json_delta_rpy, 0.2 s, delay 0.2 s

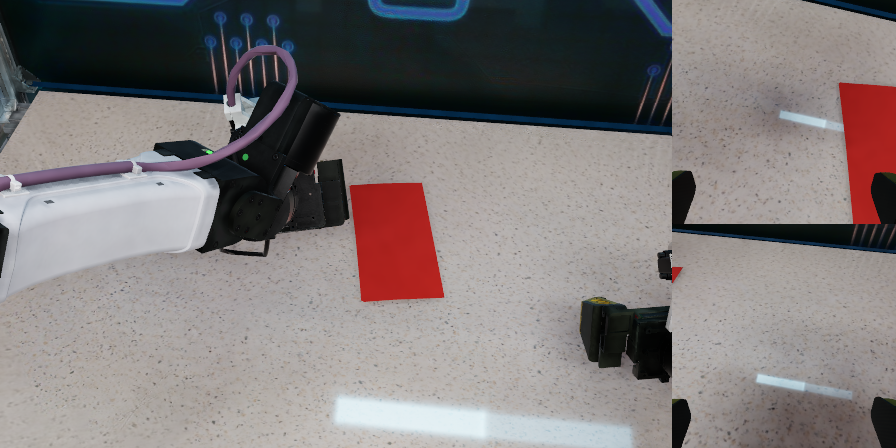R 384 -254 90, 89 16 -42, 19 -98 3, 93. L 452 128 131, 74 7 -67, 18 -98 10, 92. Camera -119 0 705, 68 8 -73, 12 -99 0

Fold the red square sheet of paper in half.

{"left": {"position": {"x": 0.4, "y": -0.2, "z": 0.1}, "rotation": {"roll": 0.0, "pitch": 0.1, "yaw": -0.1}, "grip": 1.00}}
